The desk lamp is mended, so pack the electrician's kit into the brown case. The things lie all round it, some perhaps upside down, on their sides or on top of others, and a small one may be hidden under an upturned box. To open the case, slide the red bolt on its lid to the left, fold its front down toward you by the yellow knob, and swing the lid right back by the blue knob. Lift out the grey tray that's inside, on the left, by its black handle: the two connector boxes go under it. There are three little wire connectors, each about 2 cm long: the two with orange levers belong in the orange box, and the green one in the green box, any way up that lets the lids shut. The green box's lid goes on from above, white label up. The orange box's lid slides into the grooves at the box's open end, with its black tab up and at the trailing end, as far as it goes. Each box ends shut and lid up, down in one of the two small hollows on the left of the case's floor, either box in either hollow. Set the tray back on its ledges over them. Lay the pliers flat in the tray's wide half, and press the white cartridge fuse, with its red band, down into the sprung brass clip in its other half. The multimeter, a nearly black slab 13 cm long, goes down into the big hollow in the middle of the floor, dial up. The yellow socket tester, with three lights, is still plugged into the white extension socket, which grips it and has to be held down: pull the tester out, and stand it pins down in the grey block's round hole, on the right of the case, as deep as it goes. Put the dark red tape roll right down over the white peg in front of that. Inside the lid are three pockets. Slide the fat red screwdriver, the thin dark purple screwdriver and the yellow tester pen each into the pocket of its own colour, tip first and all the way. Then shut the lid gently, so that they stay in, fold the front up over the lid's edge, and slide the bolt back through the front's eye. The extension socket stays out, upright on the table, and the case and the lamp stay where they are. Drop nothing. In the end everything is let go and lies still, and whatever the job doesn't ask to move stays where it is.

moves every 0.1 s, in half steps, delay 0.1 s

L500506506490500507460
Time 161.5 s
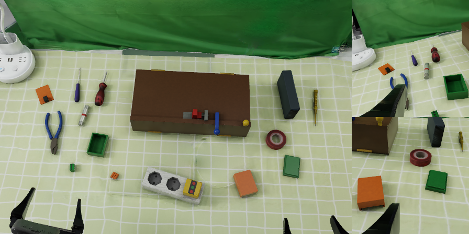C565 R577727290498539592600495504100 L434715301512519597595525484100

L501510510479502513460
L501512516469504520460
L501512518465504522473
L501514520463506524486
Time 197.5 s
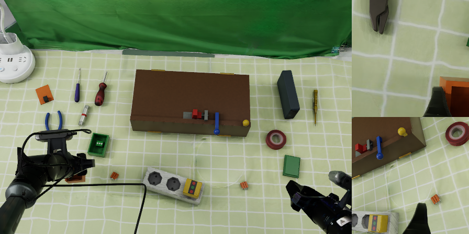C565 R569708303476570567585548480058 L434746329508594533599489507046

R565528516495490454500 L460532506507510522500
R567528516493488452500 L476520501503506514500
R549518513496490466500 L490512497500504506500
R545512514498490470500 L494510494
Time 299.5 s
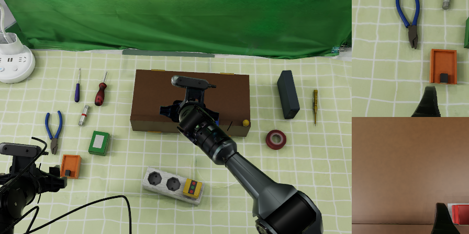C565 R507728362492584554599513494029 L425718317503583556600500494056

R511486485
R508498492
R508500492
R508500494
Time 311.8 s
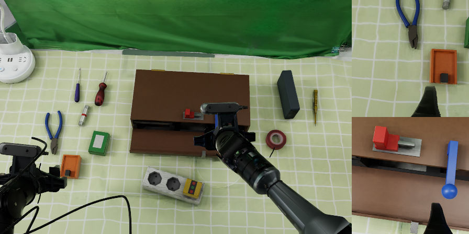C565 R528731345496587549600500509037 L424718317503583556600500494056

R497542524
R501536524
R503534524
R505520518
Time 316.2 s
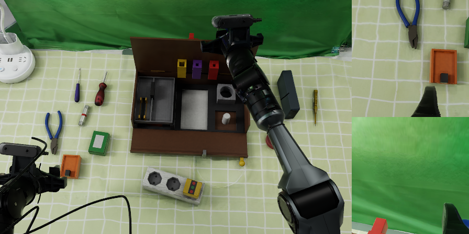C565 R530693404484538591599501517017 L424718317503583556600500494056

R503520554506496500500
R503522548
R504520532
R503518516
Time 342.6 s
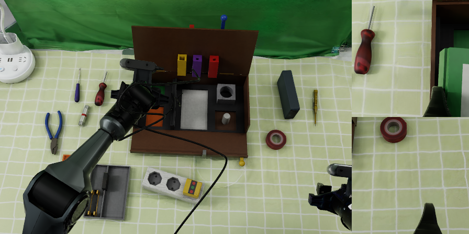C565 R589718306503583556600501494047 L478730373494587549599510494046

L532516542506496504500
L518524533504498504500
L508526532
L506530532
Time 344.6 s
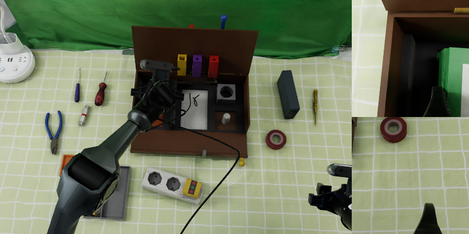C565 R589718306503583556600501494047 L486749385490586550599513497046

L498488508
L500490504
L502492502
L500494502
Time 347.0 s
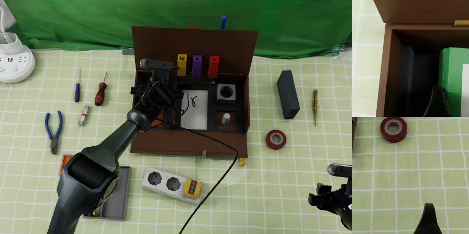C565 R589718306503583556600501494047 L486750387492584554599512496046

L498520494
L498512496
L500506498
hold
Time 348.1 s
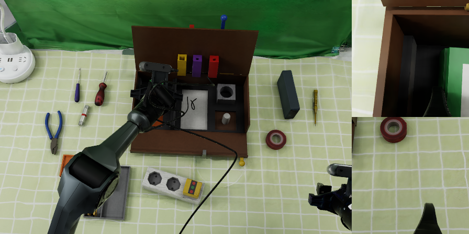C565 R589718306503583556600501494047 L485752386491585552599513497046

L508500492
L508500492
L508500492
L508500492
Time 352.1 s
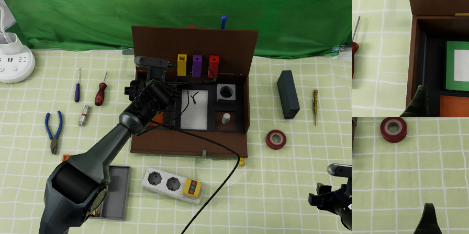C565 R589718306503583556600501494047 L482734377490585551599513497067

L441478451
L441490451500502494500
L443498449500502492500
L462498468502502494500
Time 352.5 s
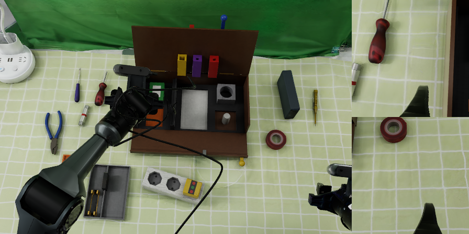C565 R589718306503583556600501494047 L471730368491587549599512497067

L462498468502502494500
L456500460500502494500
L445500451500502494500
L460498466
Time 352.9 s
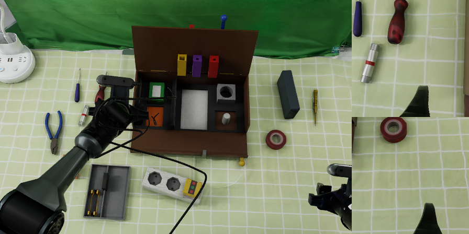C565 R589718306503583556600501494047 L463730360493588548599510497067

L460498466502502494500
L454500461502502494500
L445500451500502494500
L460498466
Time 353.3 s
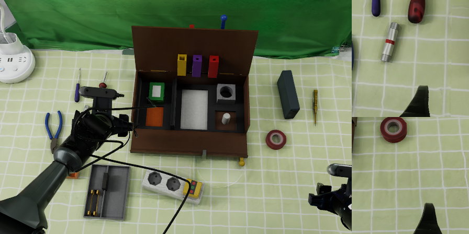C565 R589718306503583556600501494047 L454730352495588546600507497067

L460498466
L454498461502502496500
L445500453500502494500
L460500466
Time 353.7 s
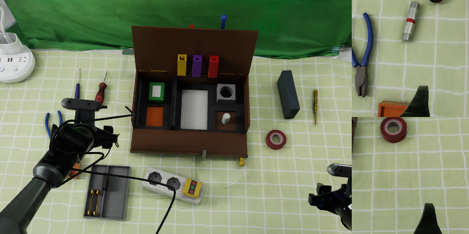C565 R589718306503583556600501494047 L445730344496589545600506497067

L460500466
L454502461502502496500
L443502453500502496500
L460502468
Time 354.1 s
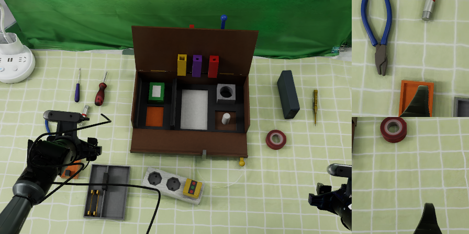C565 R589718306503583556600501494047 L437730336499590543600503496067

L466514474
L469524476502500496500
L469526478
L473522483
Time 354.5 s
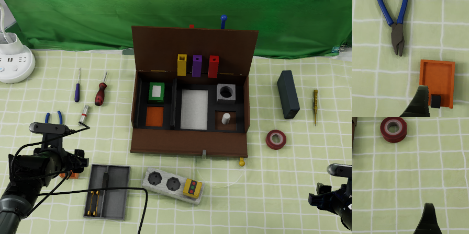C565 R589718306503583556600501494047 L430734328501591542600501496067

L481514491
L488514499
L494516504504500498500
L496516506
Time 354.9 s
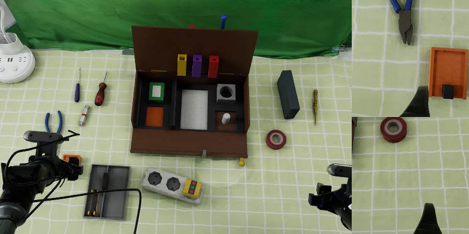C565 R589718306503583556600501494047 L428737326501591542600500496067

L496518508
L496520506
L496522506
L496520506
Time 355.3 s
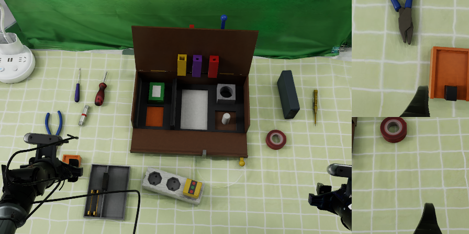C565 R589718306503583556600501494047 L427739326502590543600500495067

L498514506
L498508506
L498506506
L498506506
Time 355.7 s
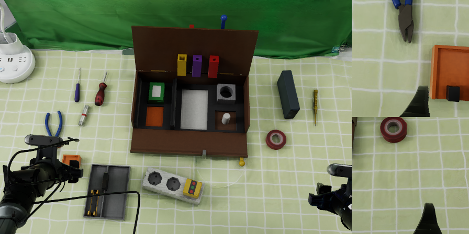C565 R589718306503583556600501494047 L427740326502590543600500495067

L498506506
L498504508
L498504506
L500502504
hold
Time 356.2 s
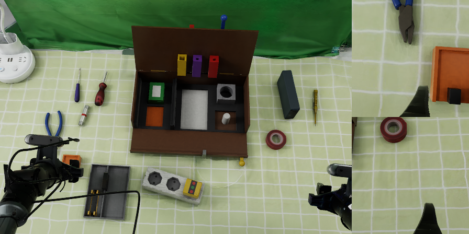C565 R589718306503583556600501494047 L427741327502590543600499496067

hold
hold
L500516506
L503532512498502500500
L503546516
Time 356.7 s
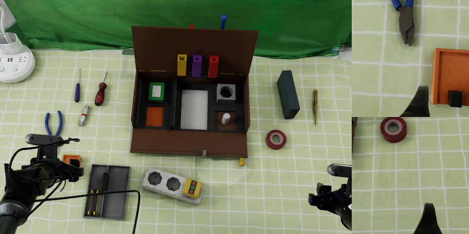C565 R589718306503583556600501494047 L427743328502590543600499496067

L503550516
L503544514
L503538512
L503534512
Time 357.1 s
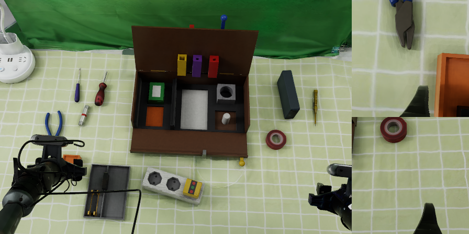C565 R589718306503583556600501494047 L427750330502591542600499496067

L503532512
L502522506
L504510502
L504504500
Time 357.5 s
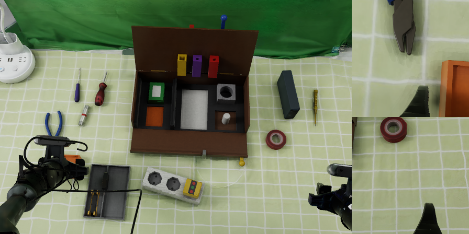C565 R589718306503583556600501494047 L427755332502590543600499496067

hold
L504502498500502502494
L504500498500502502494
L504500498500502500488
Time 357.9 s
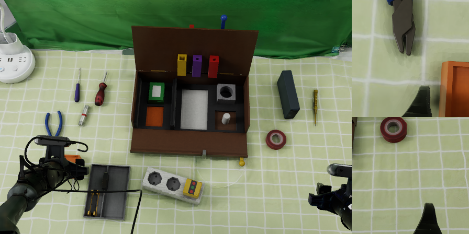C565 R589718306503583556600501494047 L427755332502590543600499496063

L502500498500502500488
L500500498500502500488
L500498500500500500488
L500498500500500500488
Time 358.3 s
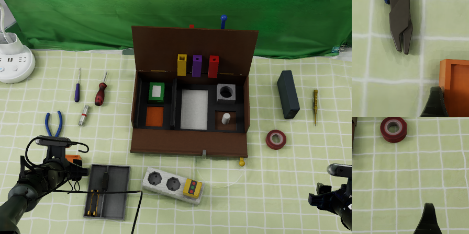C565 R589718306503583556600501494047 L427756331502590543600500495047

L500498500500498500489
L500498500500498500494
L500498500500498500494
L500498500500500500494
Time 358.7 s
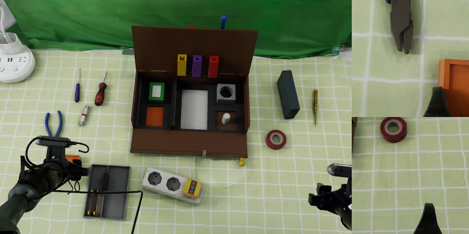C565 R589718306503583556600501494047 L427756331502590543600500496046

L500498500500500500504
L500474500
L500448500
L500416502
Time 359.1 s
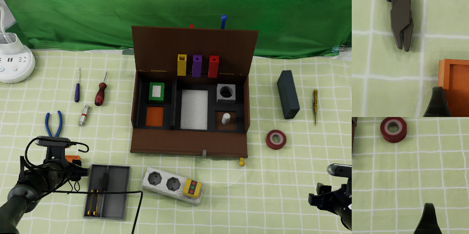C565 R589718306503583556600501494047 L427754330502591542600499496046

L500392504
L513380511
L527374519
L546408532500500502500
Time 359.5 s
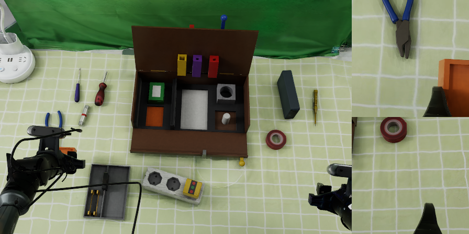C565 R589718306503583556600501494047 L429737332502591542600499496046

L558442539
L567466544500498504500
L548484535
L548490539
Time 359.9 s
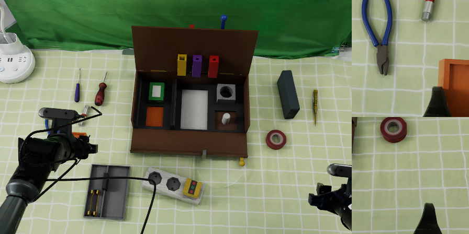C565 R589718306503583556600501494047 L438728337501591542600501495046

L555494545
L567494552502498502500
L550494539
L552492539502498504500
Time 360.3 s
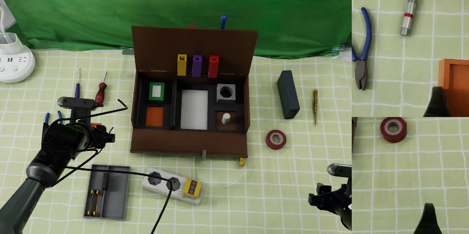C565 R589718306503583556600501494047 L448727344500591542600502495046

L557492545
L569492552
L550494539
L550494539502498504500
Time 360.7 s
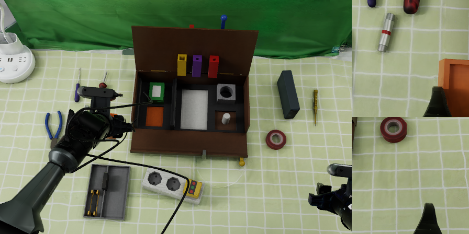C565 R589718306503583556600501494047 L459727351498591542600504496046

L556494543
L569492550
L550492539
L550494539500498504500
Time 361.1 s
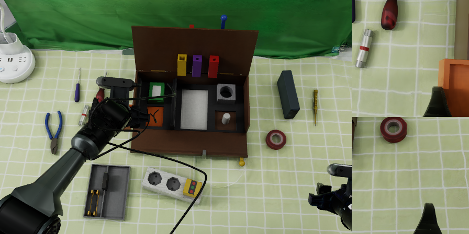C565 R589718306503583556600501494047 L469727358497590543600506496046

L556496543
L567496548
L550498535
L542518532496500506500
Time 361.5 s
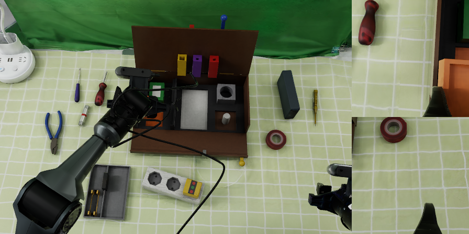C565 R589718306503583556600501494047 L477728364495591542600507496046

L540536532494498508500
L540544532492498508500
L525548521492500506500
L509544510492500504500
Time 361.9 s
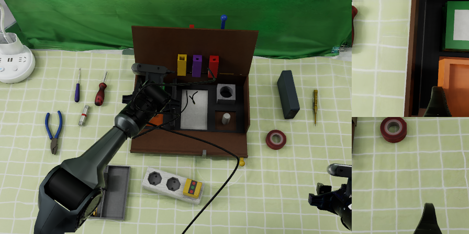C565 R589718306503583556600501494047 L484735369492592538599511496046

L500536506494500504500
L500528506496500502500
L500516506
L500512508
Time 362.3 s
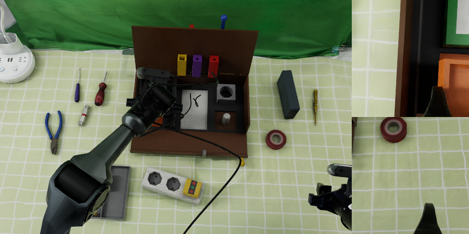C565 R589718306503583556600501494047 L484742369489593534599513495046

L500510508
L500514508
L498518506
L498520506
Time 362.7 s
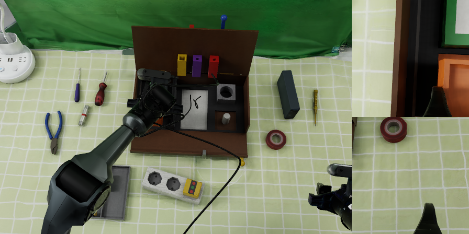C565 R589718306503583556600501494047 L485744369489593534599513495046

L498522506
L498514508
L496508508
L494502508
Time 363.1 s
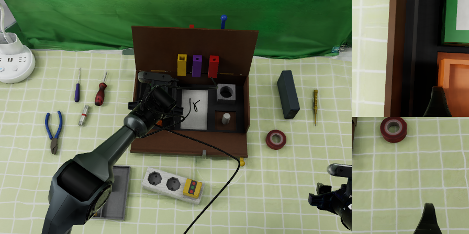C565 R589718306503583556600501494047 L485746369490594534599513495046

L496500508
L494500508
L494500506
L496500506
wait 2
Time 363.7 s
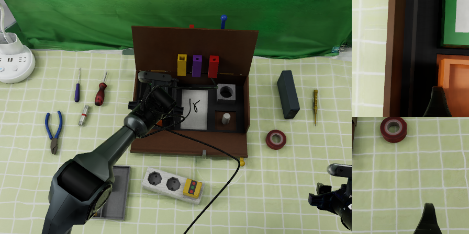C565 R589718306503583556600501494047 L485747369490593535599513495046

hold
L498508504498498502500
L498514506
L498516506
L498508506
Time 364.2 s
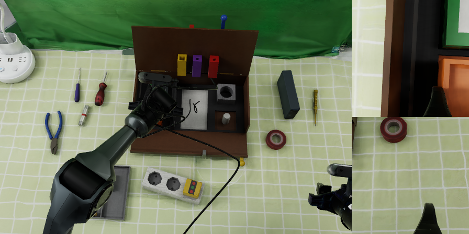C565 R589718306503583556600501494047 L485750369488594533599514495046

L500502506
L502502506
L504504506
L504508504
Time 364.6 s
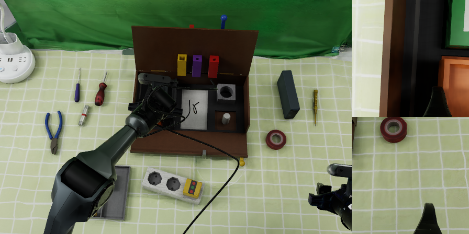C565 R589718306503583556600501494047 L484751370488594533599514496046

L502508502
L502506502
hold
hold
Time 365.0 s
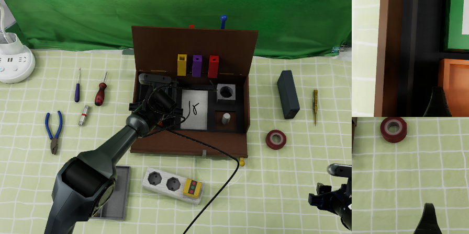C565 R589718306503583556600501494047 L485752370489593534599514496046

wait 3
L504498502
L510498503
L510498505
L508498504
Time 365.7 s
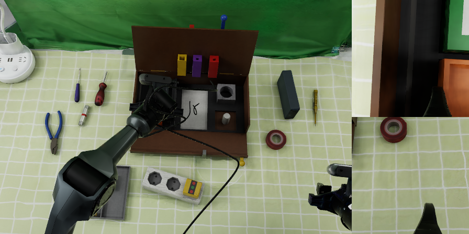C565 R589718306503583556600501494047 L485752371488593534599514496046

L506498504
L506498504
L506498504
L506498504
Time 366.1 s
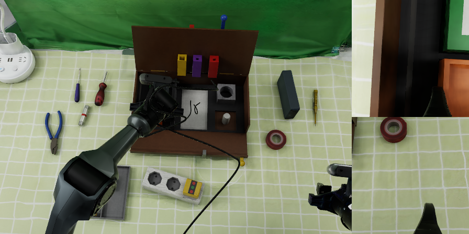C565 R589718306503583556600501494047 L485752371488594533599514496046

L506498504
L504498504
L506498504
L504498504
